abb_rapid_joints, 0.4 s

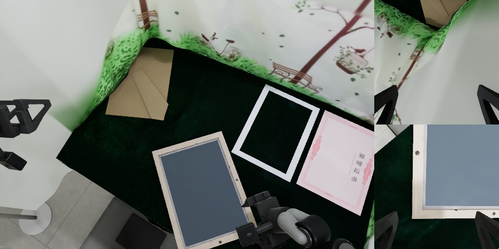R joints -10 79 -16 -103 -4 -51 -80, 334 -310 97, -22 33 -92, 65 75 11, 89. L joints -131 123 -126 -141 -62 -20 -34, 281 256 334, 80 0 -60, -31 86 -40, 89. Camera 237 -164 871, 31 18 -94, 50 -86 0
T_ROB_R: MoveAbsJ [-10.5,78.6,-16.1,-102.6,-4.0,-50.7,-80.3], vmax, fine, tool0;
T_ROB_R: g_MoveTo 88.7;
T_ROB_L: MoveAbsJ [-130.7,123.3,-125.8,-140.9,-62.4,-20.2,-34.2], vmax, fine, tool0;
T_ROB_L: g_MoveTo 89.3;

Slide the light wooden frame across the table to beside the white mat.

T_ROB_R: MoveAbsJ [-14.8,79.3,-25.1,-99.9,-5.5,-49.1,-79.6], vmax, fine, tool0;
